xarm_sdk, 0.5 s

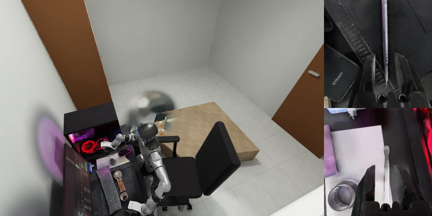R 344 -226 77, 68 -12 -72, -16 -99 0, 26. L 225 321 33, 44 -26 -86, -52 -86 0, 26. Camera 188 689 1372, -29 -67 -69, -92 40 0
right.set_servo_cartesian([343.9, -225.8, 77.2, 179.7, -43.6, -9.2])
right.set_gripper_position(263)
left.set_servo_cartesian([225.3, 321.2, 33.0, -180.0, -30.7, -31.2])
left.set_gripper_position(259)

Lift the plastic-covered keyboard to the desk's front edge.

right.set_servo_cartesian([343.8, -225.8, 77.3, 179.8, -43.7, -9.2])
right.set_gripper_position(268)
left.set_servo_cartesian([230.7, 312.7, 49.8, -180.7, -33.6, -31.2])
